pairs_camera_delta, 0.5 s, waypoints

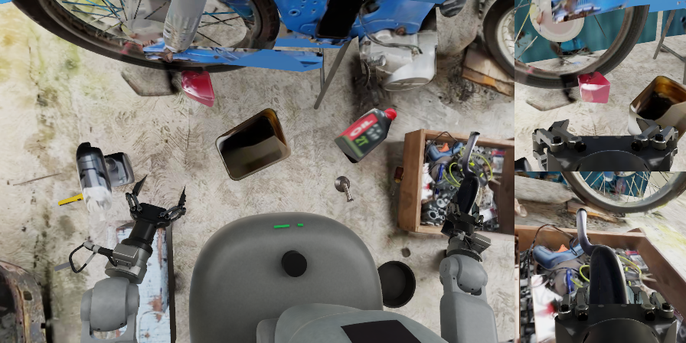R 682 90 967, 47 -62 63, 88 42 -24, 54. L -231 26 742, 15 -76 63, 95 28 11, 97. Camera 1021, 13 -5 -99

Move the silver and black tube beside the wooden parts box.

R: position x=-5 y=+0 z=+27 rotation rx=-0.2 ry=+0.0 rz=-0.1 grip=-40
